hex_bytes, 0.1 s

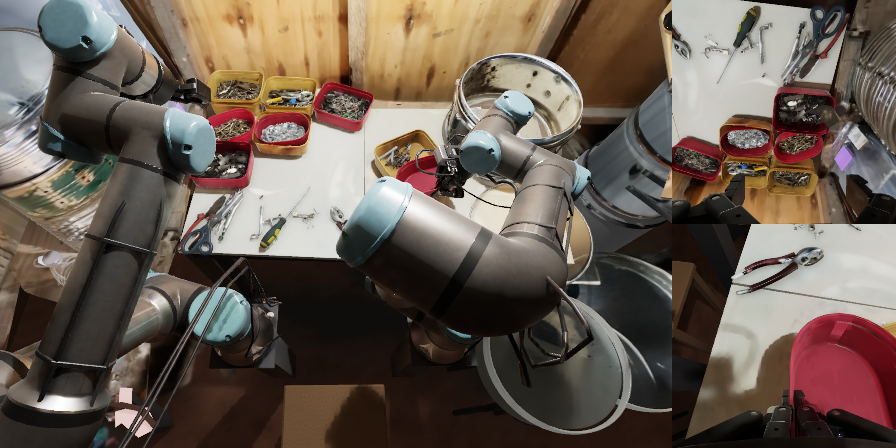R 250 849 526, -31 95 -5, -15 0 99, 3. L -324 552 557, -2 88 47, -100 0 -4, 88. Camera 982, -2 89 46, 100 2 0

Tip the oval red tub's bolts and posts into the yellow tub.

7DD7D982A7EE8687E0FEC800800800800800800000
